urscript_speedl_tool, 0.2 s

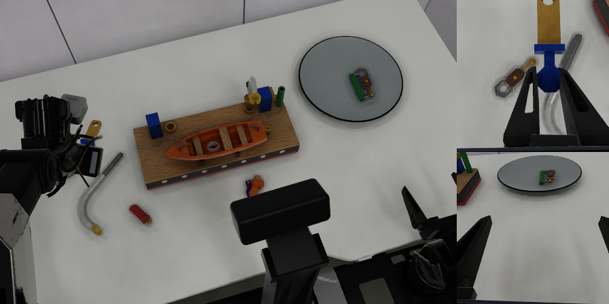R 360 805 337, -29 7 96, 96 5 28, 96. L -268 810 408, 3 84 55, 98 8 -18, 22. Camera 902, 0 89 45, 100 0 0

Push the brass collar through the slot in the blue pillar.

speedl(in_tool([0.000, 0.000, 0.000, 0.00, 0.00, 0.00]), a=5) # right
rq_move(0) # right
speedl(in_tool([0.019, 0.006, 0.030, -0.38, -0.16, 0.56]), a=5) # left
rq_move(255) # left
